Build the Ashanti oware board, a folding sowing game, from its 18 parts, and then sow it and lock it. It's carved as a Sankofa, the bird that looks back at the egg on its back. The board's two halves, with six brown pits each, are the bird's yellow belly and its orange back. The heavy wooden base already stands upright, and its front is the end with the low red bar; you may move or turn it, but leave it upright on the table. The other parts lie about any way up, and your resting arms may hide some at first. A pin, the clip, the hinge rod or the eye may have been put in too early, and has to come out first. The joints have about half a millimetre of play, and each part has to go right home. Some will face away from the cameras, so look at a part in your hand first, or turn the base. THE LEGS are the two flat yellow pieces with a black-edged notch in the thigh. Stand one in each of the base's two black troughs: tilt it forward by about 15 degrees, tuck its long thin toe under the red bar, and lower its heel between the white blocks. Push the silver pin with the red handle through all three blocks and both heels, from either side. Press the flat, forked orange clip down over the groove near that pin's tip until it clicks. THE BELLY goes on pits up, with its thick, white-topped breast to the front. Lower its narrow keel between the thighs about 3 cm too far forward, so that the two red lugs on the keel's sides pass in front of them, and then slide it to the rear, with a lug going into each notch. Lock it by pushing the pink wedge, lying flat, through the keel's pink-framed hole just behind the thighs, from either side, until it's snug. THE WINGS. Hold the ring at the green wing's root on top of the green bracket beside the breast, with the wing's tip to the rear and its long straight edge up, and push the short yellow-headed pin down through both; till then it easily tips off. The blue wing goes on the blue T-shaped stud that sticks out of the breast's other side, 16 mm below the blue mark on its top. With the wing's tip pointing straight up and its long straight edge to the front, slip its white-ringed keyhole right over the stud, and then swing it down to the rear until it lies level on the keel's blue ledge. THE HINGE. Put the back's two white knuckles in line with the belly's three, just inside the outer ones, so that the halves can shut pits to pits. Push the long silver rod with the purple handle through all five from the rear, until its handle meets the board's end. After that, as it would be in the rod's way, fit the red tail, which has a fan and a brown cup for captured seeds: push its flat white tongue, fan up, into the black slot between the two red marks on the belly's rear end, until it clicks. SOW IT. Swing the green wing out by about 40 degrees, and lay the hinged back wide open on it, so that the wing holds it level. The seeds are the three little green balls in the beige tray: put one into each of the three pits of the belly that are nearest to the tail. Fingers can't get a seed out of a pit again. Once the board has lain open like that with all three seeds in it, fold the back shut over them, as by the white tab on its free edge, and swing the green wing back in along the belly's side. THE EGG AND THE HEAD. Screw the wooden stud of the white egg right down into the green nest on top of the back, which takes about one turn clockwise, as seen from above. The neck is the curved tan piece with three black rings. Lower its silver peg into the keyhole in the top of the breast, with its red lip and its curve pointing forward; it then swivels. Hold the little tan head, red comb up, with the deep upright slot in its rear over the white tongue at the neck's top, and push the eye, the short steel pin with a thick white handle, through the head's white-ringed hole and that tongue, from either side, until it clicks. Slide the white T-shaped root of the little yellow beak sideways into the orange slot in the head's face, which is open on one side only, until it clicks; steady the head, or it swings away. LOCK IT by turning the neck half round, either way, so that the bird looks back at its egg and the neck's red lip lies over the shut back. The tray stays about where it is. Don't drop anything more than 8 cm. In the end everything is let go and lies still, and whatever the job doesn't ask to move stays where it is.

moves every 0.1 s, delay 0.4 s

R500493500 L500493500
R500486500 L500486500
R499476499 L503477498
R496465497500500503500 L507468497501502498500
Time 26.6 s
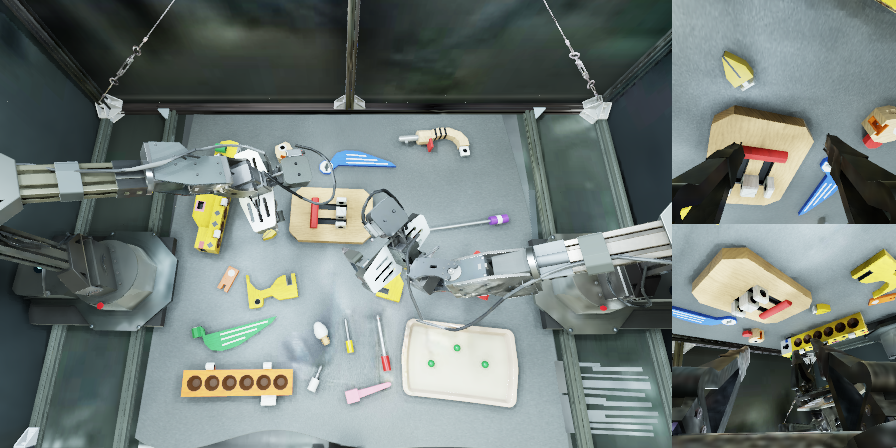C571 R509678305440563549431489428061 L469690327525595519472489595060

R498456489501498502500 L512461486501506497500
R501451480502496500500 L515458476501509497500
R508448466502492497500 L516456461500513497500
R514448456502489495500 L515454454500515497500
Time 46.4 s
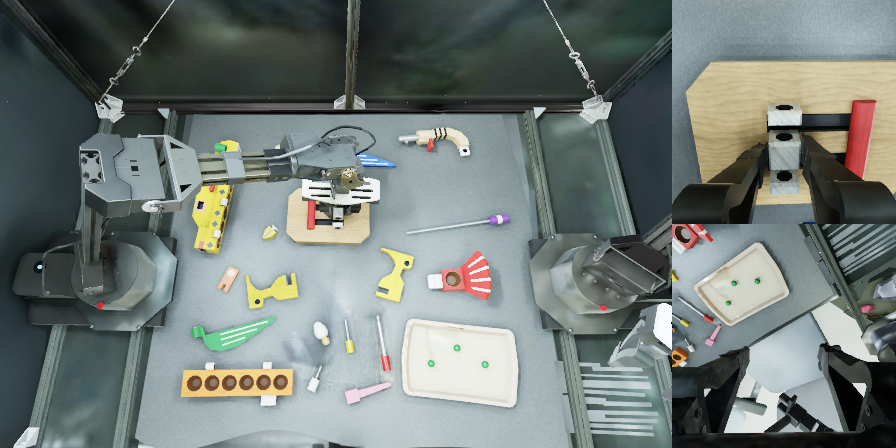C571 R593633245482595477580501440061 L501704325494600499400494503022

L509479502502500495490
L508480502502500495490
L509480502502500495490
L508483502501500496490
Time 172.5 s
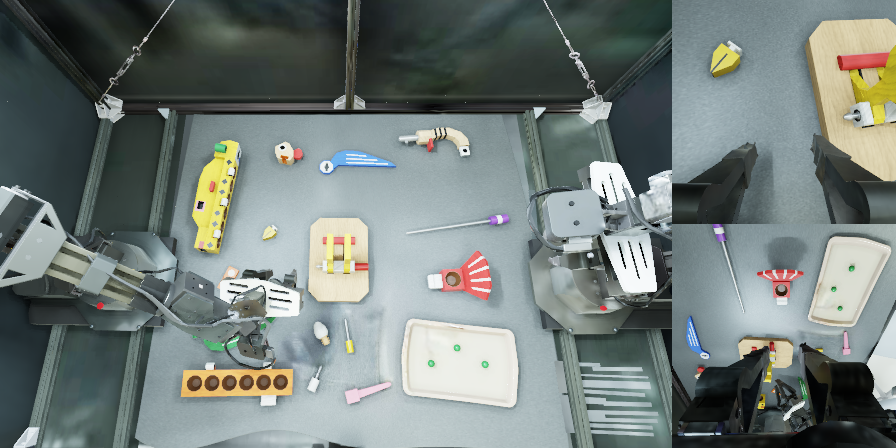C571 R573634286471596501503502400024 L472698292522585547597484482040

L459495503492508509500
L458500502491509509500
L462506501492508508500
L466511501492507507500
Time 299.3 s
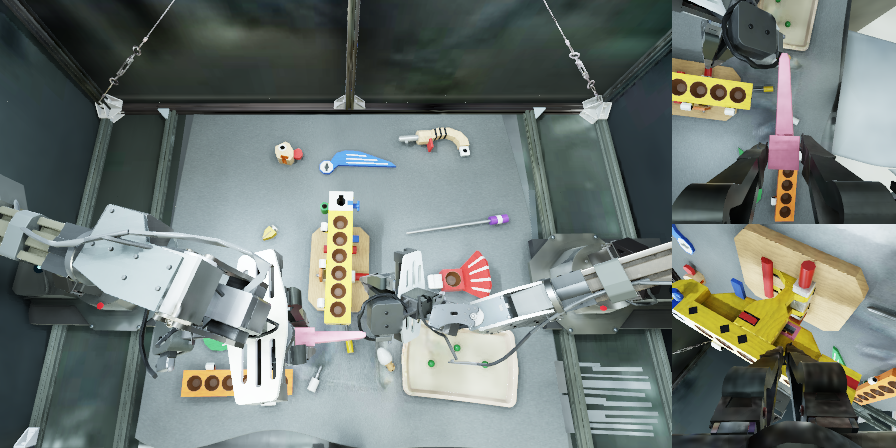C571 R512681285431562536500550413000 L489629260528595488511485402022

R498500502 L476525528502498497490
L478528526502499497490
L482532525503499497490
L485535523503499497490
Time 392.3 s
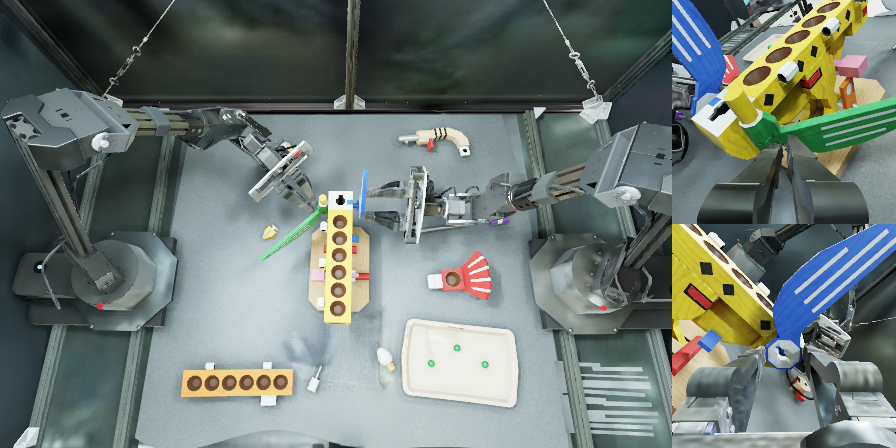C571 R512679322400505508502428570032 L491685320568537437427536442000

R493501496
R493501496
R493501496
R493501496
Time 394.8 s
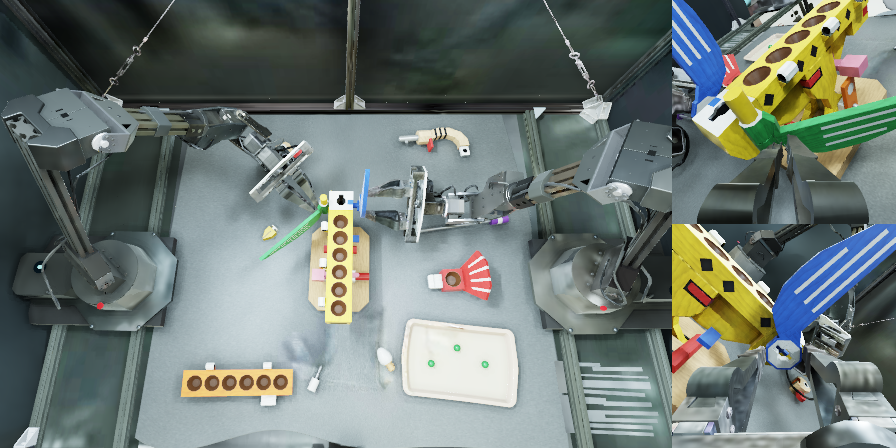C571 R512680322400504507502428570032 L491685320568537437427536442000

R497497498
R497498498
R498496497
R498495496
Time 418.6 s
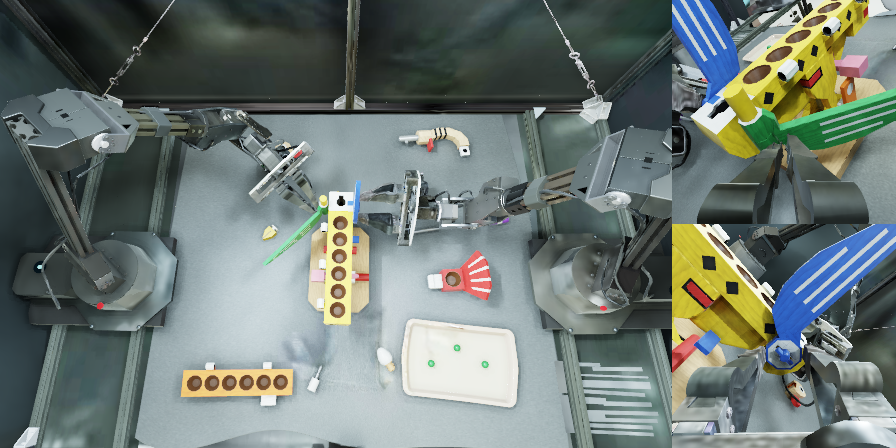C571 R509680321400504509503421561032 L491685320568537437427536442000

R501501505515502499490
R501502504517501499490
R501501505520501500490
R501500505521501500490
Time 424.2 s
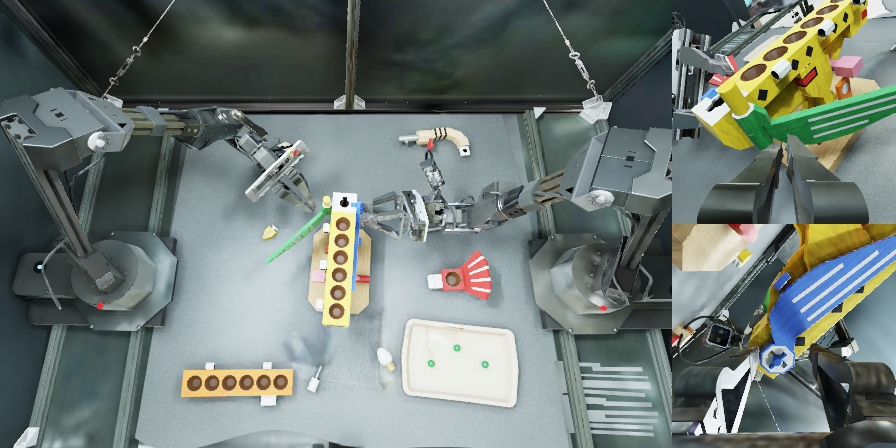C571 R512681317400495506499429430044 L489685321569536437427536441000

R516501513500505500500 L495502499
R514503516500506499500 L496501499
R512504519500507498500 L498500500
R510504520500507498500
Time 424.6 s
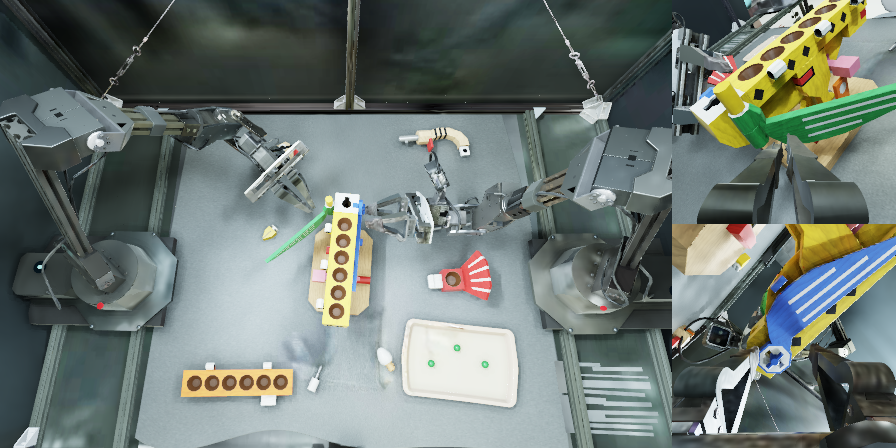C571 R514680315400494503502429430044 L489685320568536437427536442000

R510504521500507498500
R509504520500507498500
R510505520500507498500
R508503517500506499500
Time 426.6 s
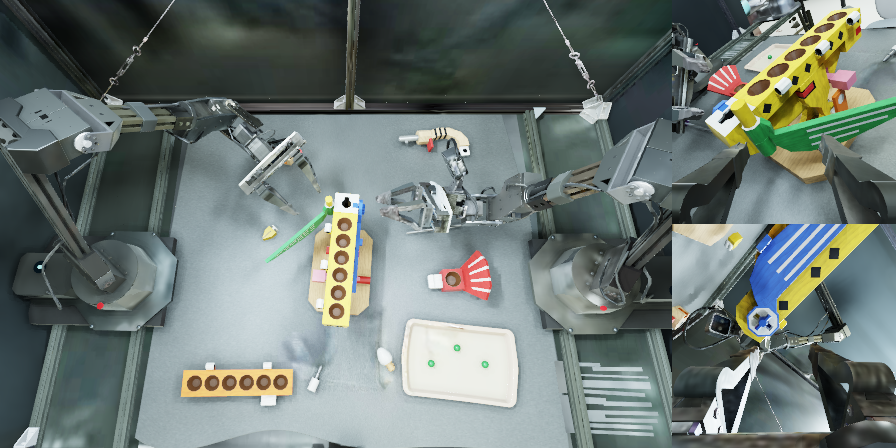C571 R520670319401490503505428430044 L487675322567535434426536444058

R505452482505482506500 L503474472509520500500
R504462486504485505500 L502482478507515500500
R506464484505484503500 L502485476508516500500
R508464482506482502500 L502485474508517500500
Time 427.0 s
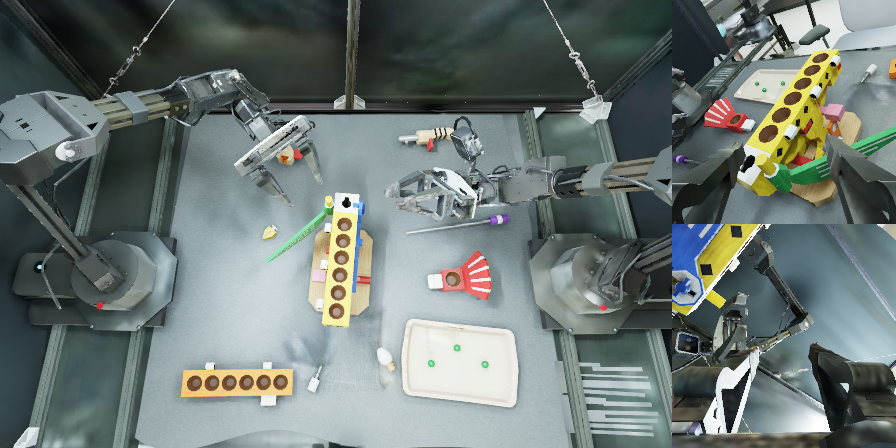C571 R523651314404480483526430434044 L487661317552538424416540463059

R505472488506486501500 L503488479507513500500
R507475488507486499500 L502490476508515500500
R510474485508484496500 L501490474509517500500
R514474485510483494500 L501490468510520500500
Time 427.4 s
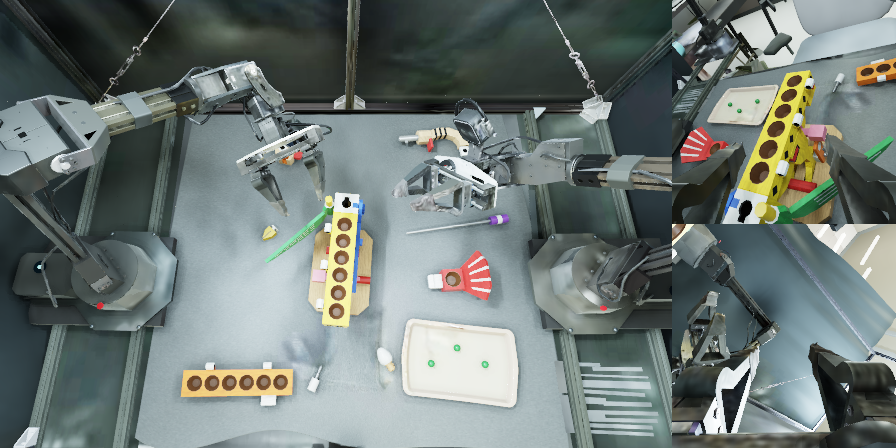C571 R526639307410478463542434438044 L487656309535546418410541484059

R516478487512483492500 L501491464511521500500
R517483490513485489500 L500494464512521500500
R518487493513487487500 L499496466512520500500
R518490496513490485500 L499498465512520500500
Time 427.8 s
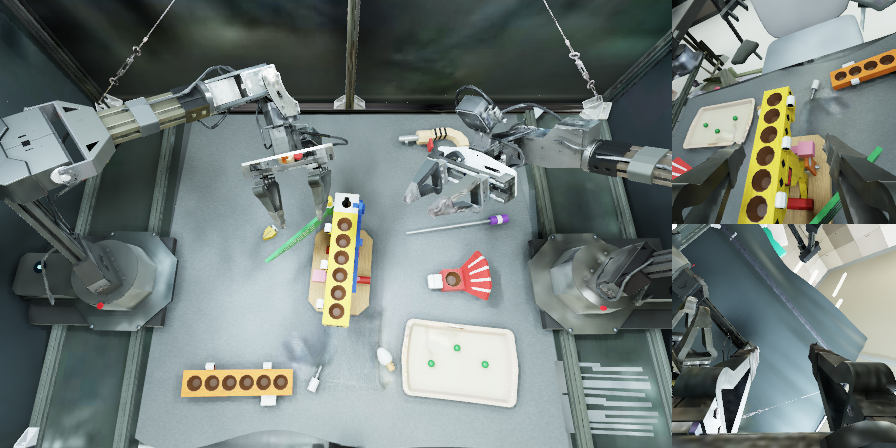C571 R530631301418487445550437441044 L486654300518554418408540505059

R518492501513493484500 L499499466512520499500
R518494505514495483500 L498502465512521499500
R517496508514497483500 L498505465511521499500
R517497511514500483500 L498507464511520499500
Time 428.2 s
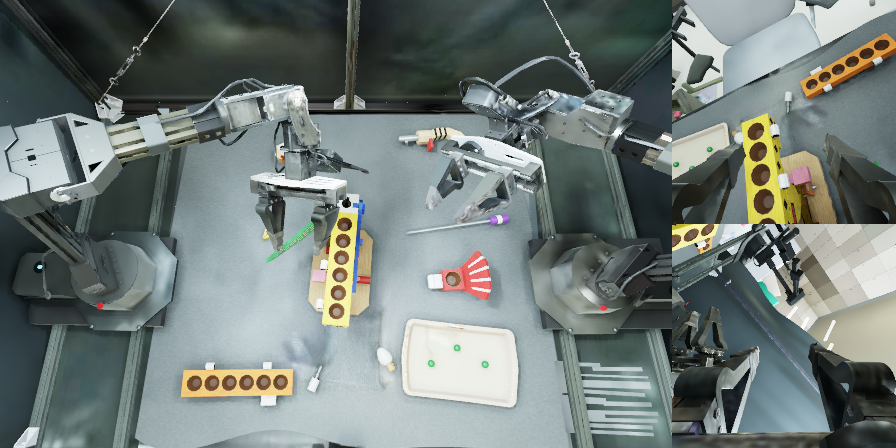C571 R538628297428509431550437440044 L484653288497564424413536533059

R518497513513502483500 L499509464511520498500
R518496516513504483500 L498511464512521498500
R518496518513506483500 L497513463511521497500
R518495520513509483500 L496516463511521497500
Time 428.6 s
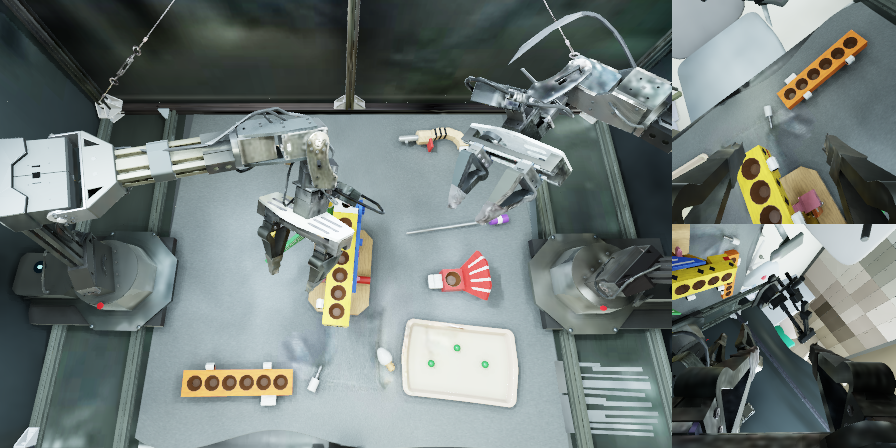C571 R545628298437536431539437432044 L482653276480574436424529558059

R518494521512510484500 L495517463511521496500
R517494522512511485500 L494520464511521496500
R517493522511512486500 L494522464510520495500
R510493516508509491500 L497516474507514496500
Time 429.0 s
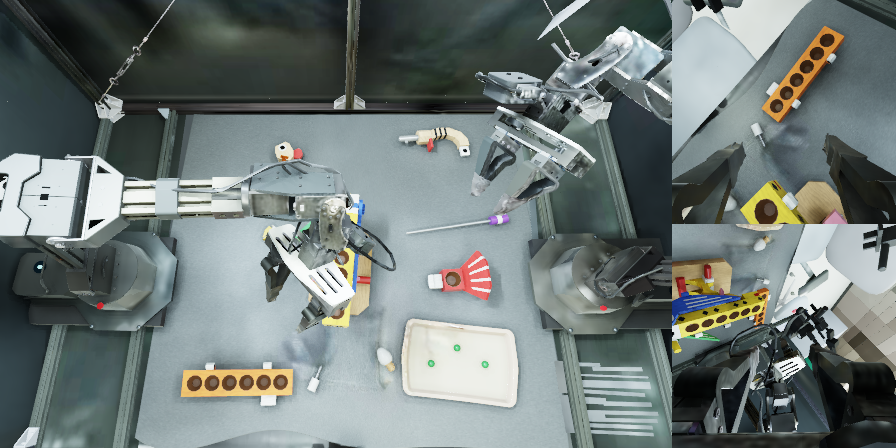C571 R554628304445562444518443420044 L479658262466583455444520580059

R510493516507509492500 L496519476506513496500
R512493517508511491500 L495524476507514496500
R509493516507510493500 L494523478506513497500
R511491517507511493500 L490527477505513497500
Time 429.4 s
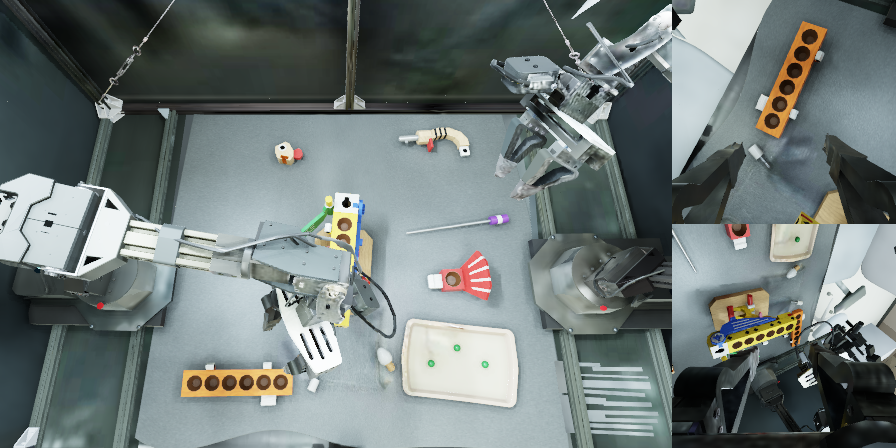C571 R560628309451575457500450413044 L476663252462588471462514591059

R513491519508513492500 L489531479506513497500
R510491516507511494500 L492528484505510498500
R512491517507513494500 L491529486504510498500
R516491519508516492500 L489532488504510498500
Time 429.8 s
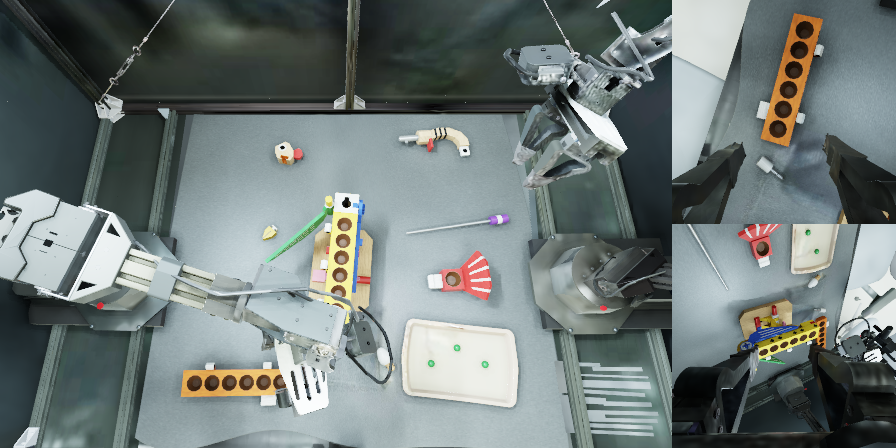C571 R566627313456585470483460410044 L473671244463591483477508597059

R520490521510519491500 L489533491504509499500
R521489522510520492500 L490530492504507499500
R522489521510520493500 L492524494503505499500
R522490521510520493500 L494520497502504499500
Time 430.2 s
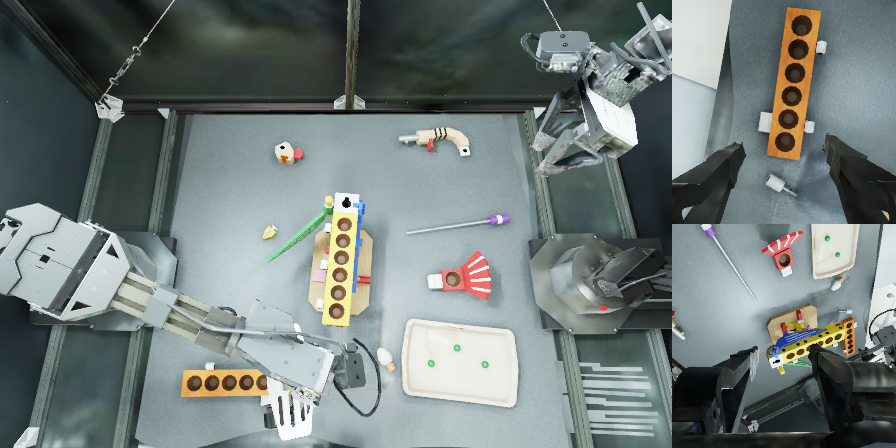C571 R573625318462591485465471411044 L469680240463593492488504599059

R523493520511520494500 L497513498501503500500
R523494519511520495500 L499508498
R522500517510519496500 L500506498
R520507515508518496500 L500506498
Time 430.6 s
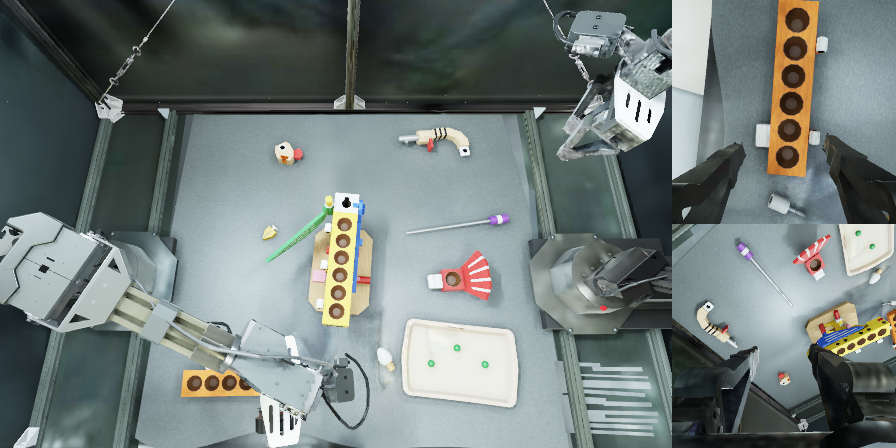C571 R581623323470595501445484418044 L467686239464593495493502600059

R516514512506515496500 L500506498
R511517510504511497500 L500504498
R506516508503507498500 L500502499
R503513507502505499500
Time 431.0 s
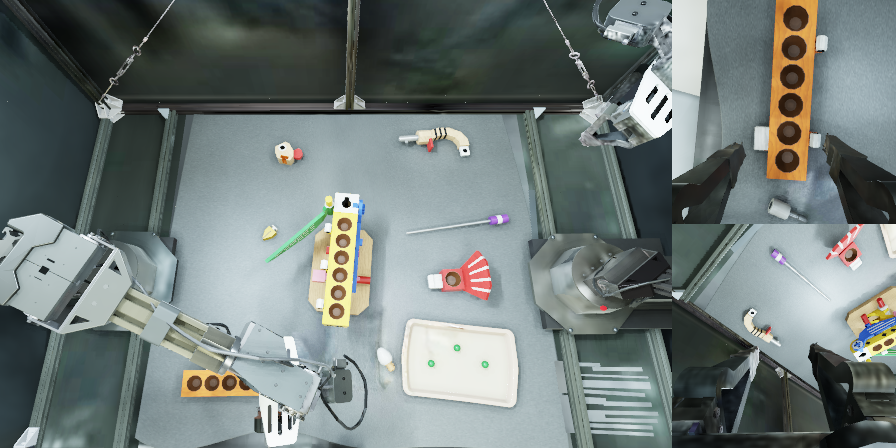C571 R591622327478596519427497431044 L466687239464593496493502600059

R500512506501504500500
R498510505
R498510504
R498508505
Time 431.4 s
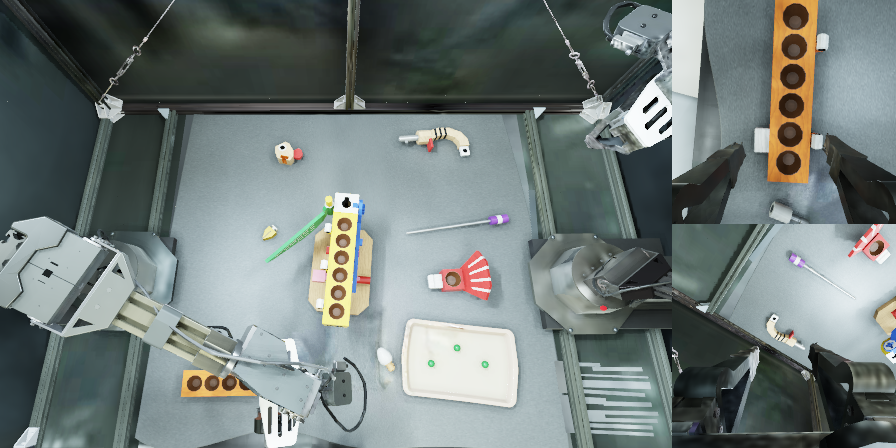C571 R595628328483595525421502438044 L466688239463593497495501600059

R497509505
R497508505
R497506505
R497503505
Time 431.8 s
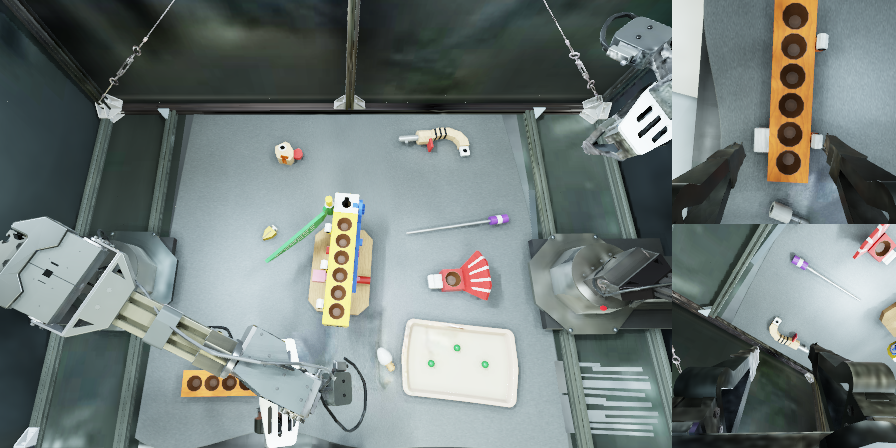C571 R596631328484595525421502439044 L466688239463593497495501600059

R496501505
R496501506
R496500506
R496500506
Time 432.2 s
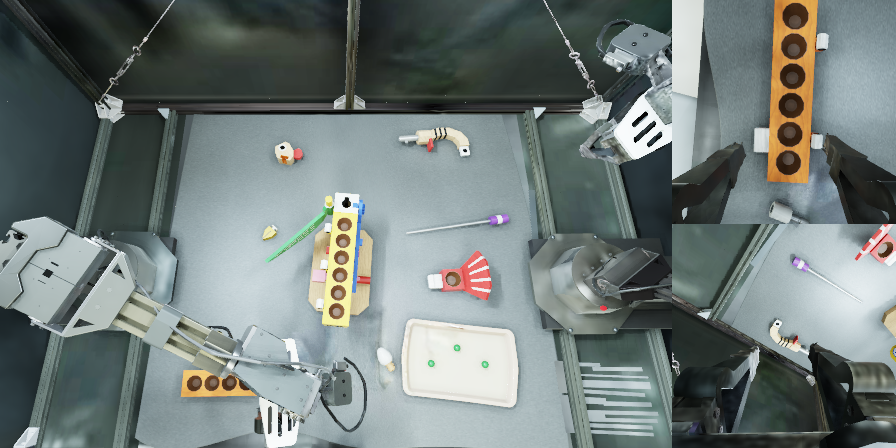C571 R596633328484595525420502440044 L466688239463593497495501600059

R496501504
R497500503
R498499502
R498498501
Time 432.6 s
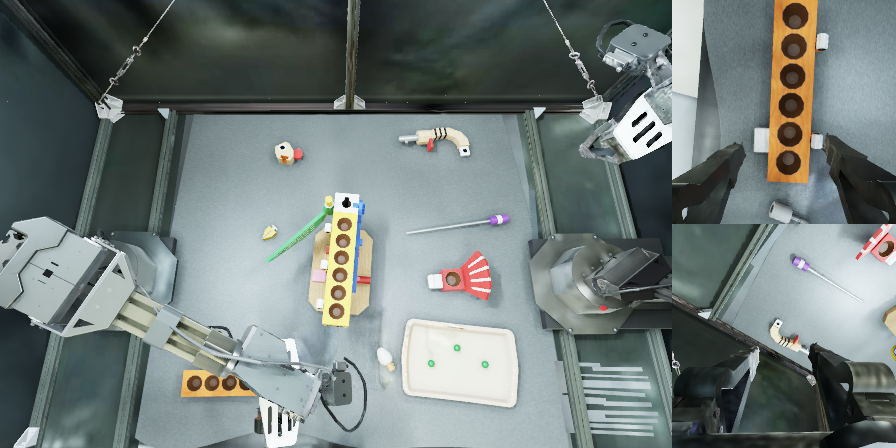C571 R596633328484595525420502440044 L466688239463593497495501600059

R499498500
hold
hold
hold
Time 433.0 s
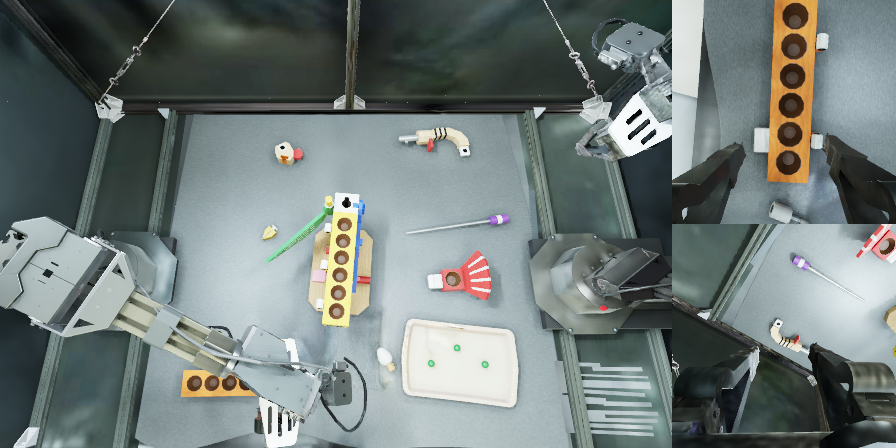C571 R596634329484595525419502441044 L466688239463593497495501600059

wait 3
L497506500
L494512500501501499500
L489520502
L485526504502503501500
L488518504
L489517504
L488519505
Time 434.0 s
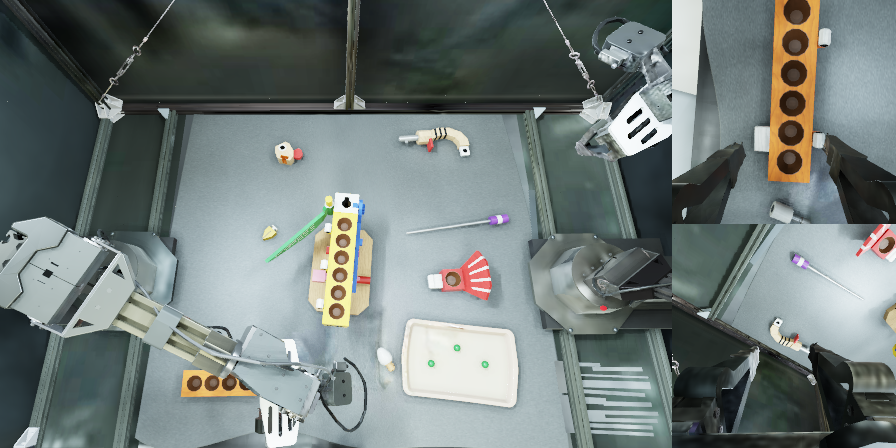C571 R595633329484595525420502441044 L466691238465594497495501600059

L490516504
L491514503
L490514502
L491513502
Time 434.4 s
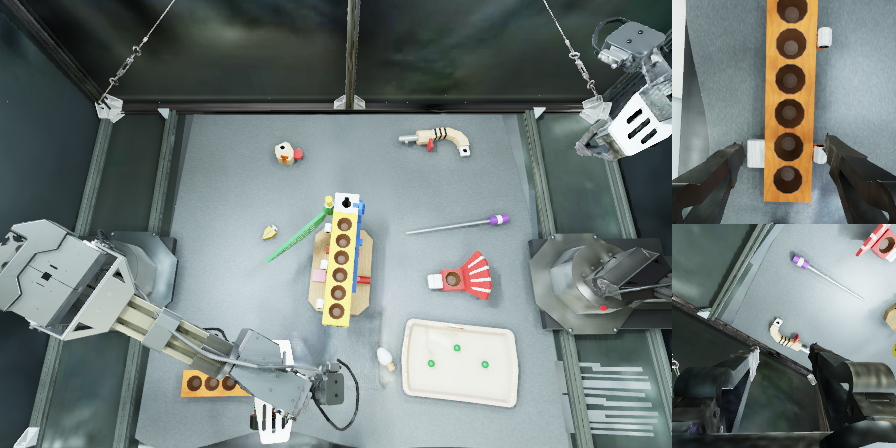C571 R595633329484595525420502441044 L463697239465594498497501600059

L491512503
L491511503
L492510502
L491510502
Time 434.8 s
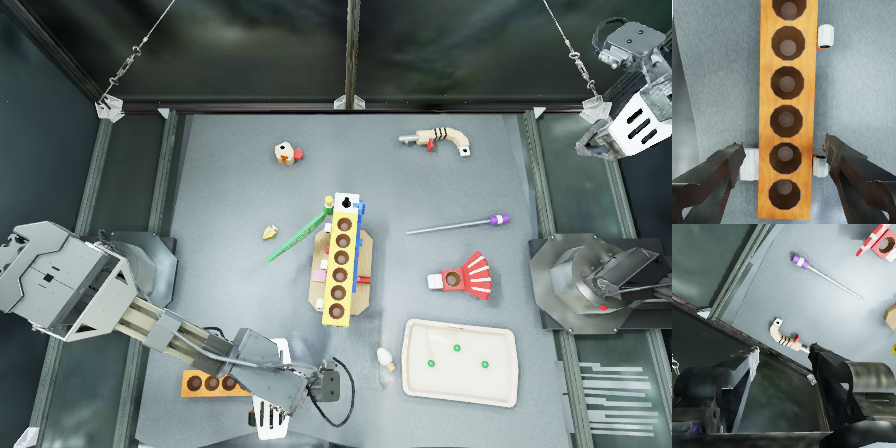C571 R595633329484595525420502441044 L462701240465594498497501600059

L491510501
L492510502
L493507502
L493505502
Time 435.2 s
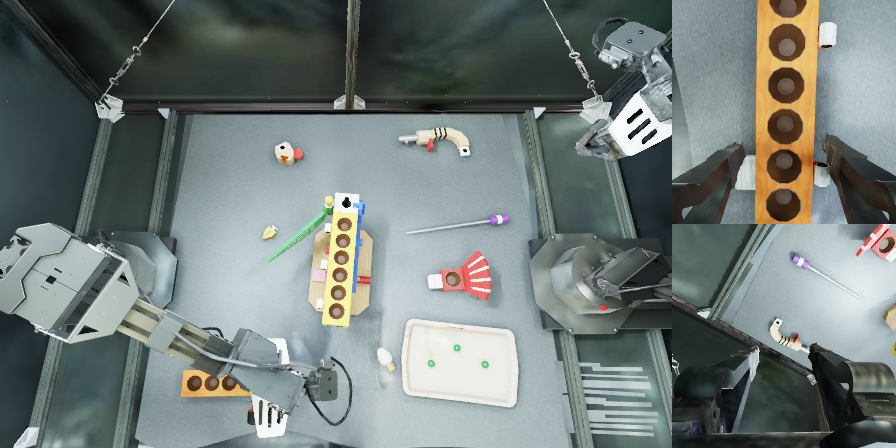C571 R595633329484595526420502441044 L461703240465594499497500600059

L493504502
L493504502
L493504502
L494503501
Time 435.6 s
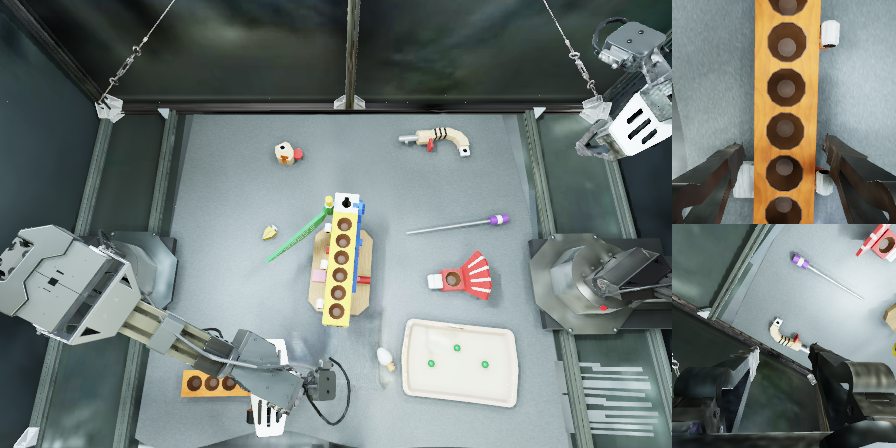C571 R595633329484595526420502441044 L460705240465594499497500600059

L496502501
L497501500
L499501501
hold
hold
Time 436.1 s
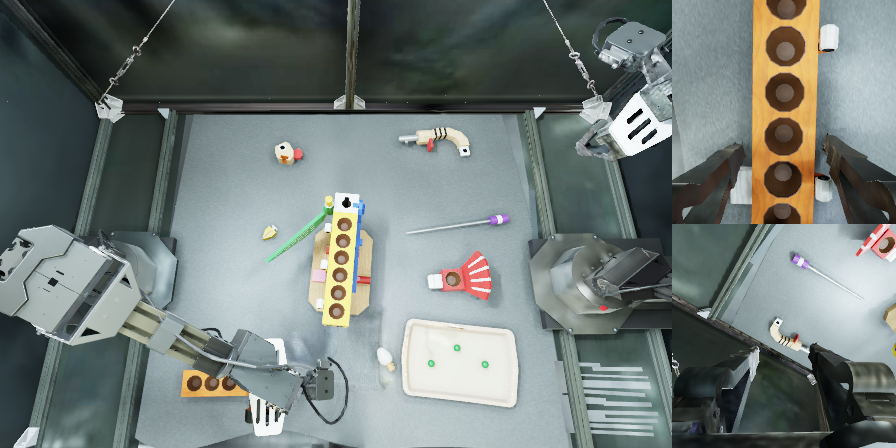C571 R595633329484595526420502441044 L459705240465593499497500600059

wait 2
L500500500500500500460
L500500500500500500460
L500500500500500499460
L500500501500500500460
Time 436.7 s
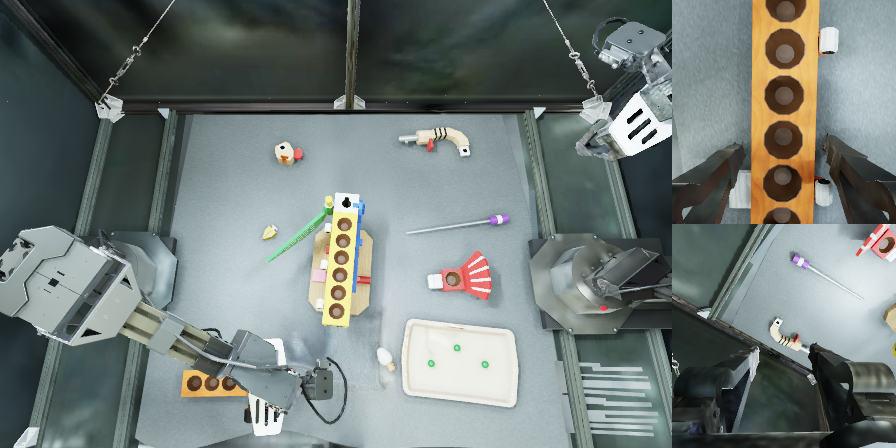C571 R595633329484595526420502441044 L459706240464593499497500600053

L499500500500500500460
L500495500
L500491501
L500485500
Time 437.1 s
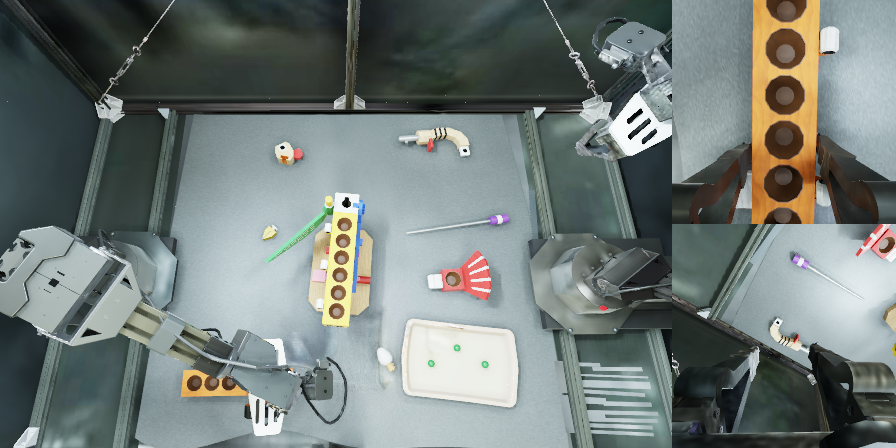C571 R595633329484595526420502441044 L459706240464593499497500600046

L501481500
L503478499
L505478498
L506483498499499497490
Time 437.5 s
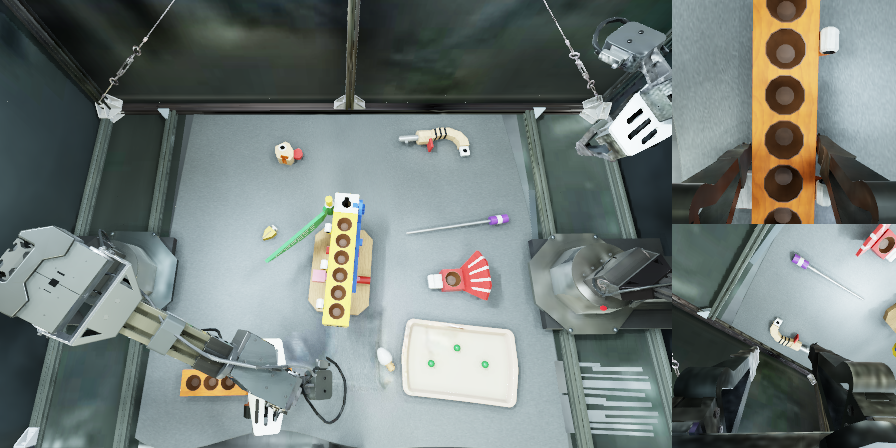C571 R595633329484595526420502441044 L458704241462593500498499600046

L506488497499500497490
L506490497499500497490
L507491497499499497490
L507491496499499497490
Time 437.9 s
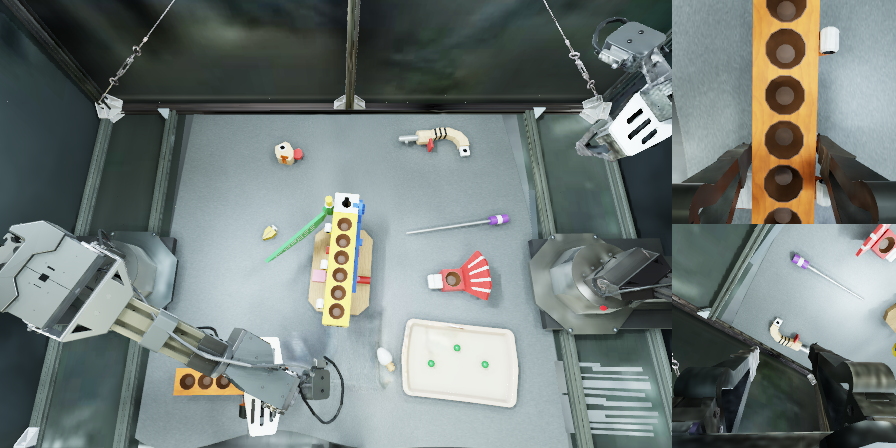C571 R595633329484595526420502441044 L457700241462592500498499600046

L506491497499499497490
L504493498
L503496498
L502498499
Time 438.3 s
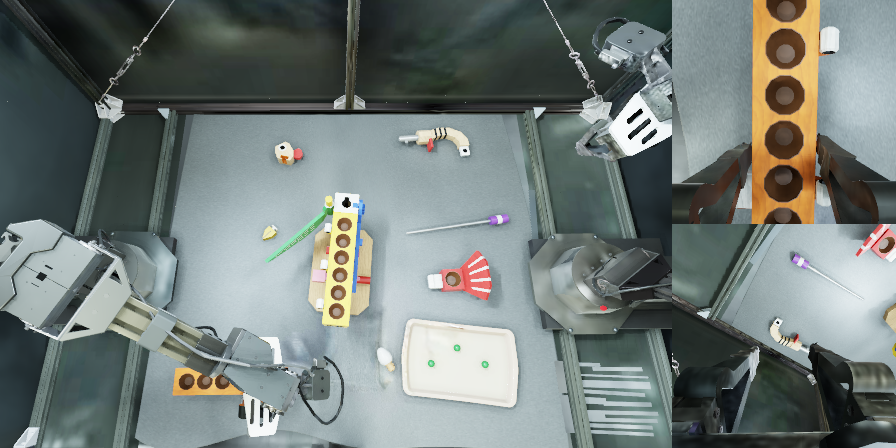C571 R595633329484595526420502441044 L458699241463593500498499600046

hold
hold
hold
hold
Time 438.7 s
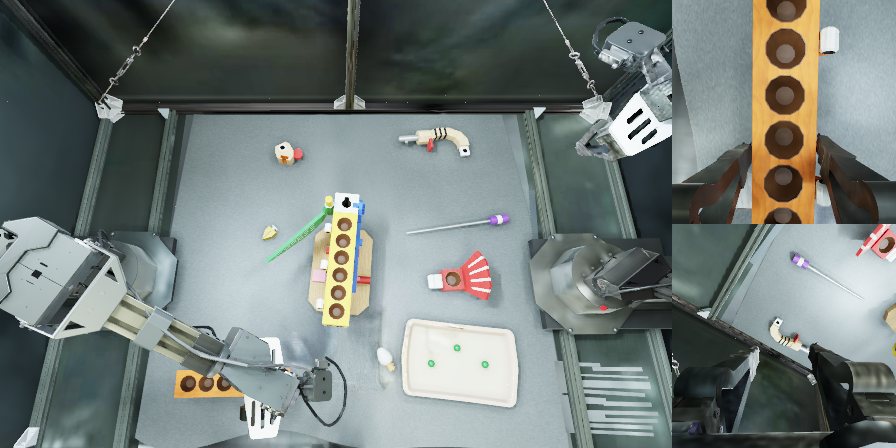C571 R595633329484595526420502441044 L459698240464593499497500600046

L502496498
L505491496499500499490
L509482495
L512476494
L515468496501500498490
L517464498502501496490
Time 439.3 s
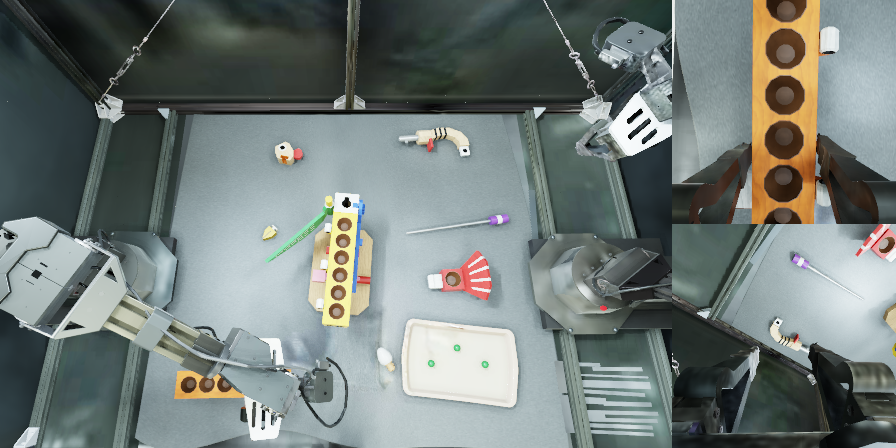C571 R595633329484595526420502441044 L459697240464593499497500600046

L514470499501501496490
L514471505504502495490
L516469511507502495490
L517466513509503494490
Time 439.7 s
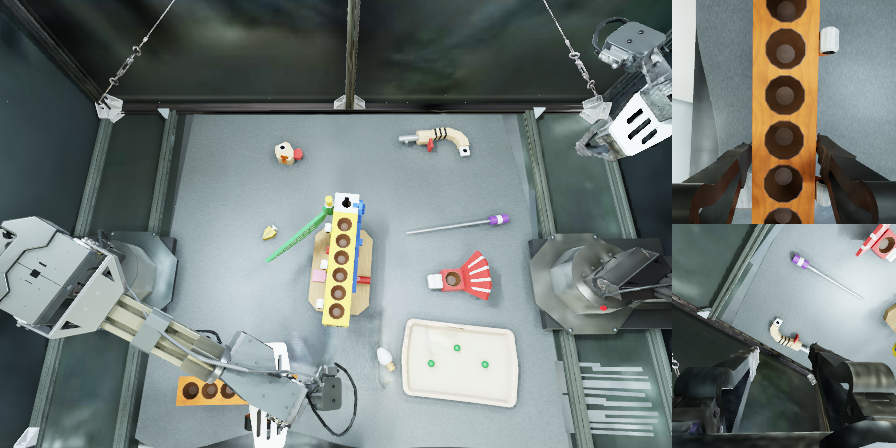C571 R595633329484595526420502441044 L464687238466594500498499600046

L517468520512503492490
L518470525514503491490
L514477522512502492490
L515479526514501492490
